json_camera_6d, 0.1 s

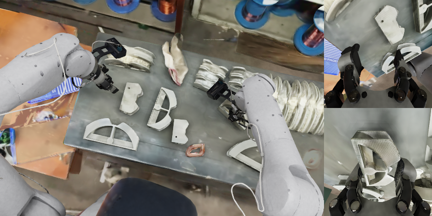R 270 19 1088, 2 24 97, 69 -70 16, 69. L -179 -83 1009, 25 21 94, 66 67 -33, 67. Camera 1213, 0 -24 -97
{"right": {"position": [0.270, 0.019, 1.088], "rotation": [-0.721, -0.668, 0.183, 0.693, -0.703, 0.163], "gripper": 0.069}, "left": {"position": [-0.179, -0.083, 1.009], "rotation": [0.703, -0.710, -0.026, 0.665, 0.670, -0.329], "gripper": 0.067}}

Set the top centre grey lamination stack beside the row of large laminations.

{"right": {"position": [0.270, 0.021, 1.098], "rotation": [-0.719, -0.671, 0.181, 0.695, -0.701, 0.159], "gripper": 0.029}, "left": {"position": [-0.179, -0.083, 1.009], "rotation": [0.703, -0.711, -0.026, 0.665, 0.670, -0.329], "gripper": 0.068}}
